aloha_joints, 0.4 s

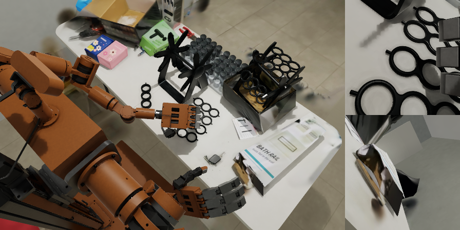R joints 99 -82 -141 -56 -114 128 151, 324 -423 133, 92 2 -39, -3 100 -1, 114, tips -129 -30 147, -226 -162 111, -203 -195 108, -176 -221 95. L joints -133 -100 1 62 -125 29 -77, 449 -122 54, 12 39 -91, 99 -7 10, 65, tips -135 55 132, -160 130 127, -133 157 128, -107 181 117. Camera -16 -492 1150, 39 35 -85, 67 -74 0
[-2.317, -1.751, 0.014, 1.074, -2.180, 0.511, -1.336, 0.54, -0.135, 0.055, 0.132, -0.160, 0.130, 0.127, -0.133, 0.157, 0.128, -0.107, 0.181, 0.117, 1.724, -1.428, -2.461, -0.977, -1.996, 2.232, 2.630, 1.00, -0.129, -0.030, 0.147, -0.226, -0.162, 0.111, -0.203, -0.195, 0.108, -0.176, -0.221, 0.095]

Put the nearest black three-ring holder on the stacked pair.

[-2.293, -1.749, -0.019, 1.067, -2.155, 0.486, -1.327, 0.53, -0.134, 0.055, 0.132, -0.160, 0.130, 0.127, -0.133, 0.156, 0.128, -0.108, 0.182, 0.117, 1.725, -1.431, -2.462, -0.979, -2.000, 2.230, 2.626, 1.00, -0.129, -0.030, 0.147, -0.226, -0.162, 0.112, -0.203, -0.194, 0.109, -0.176, -0.221, 0.095]
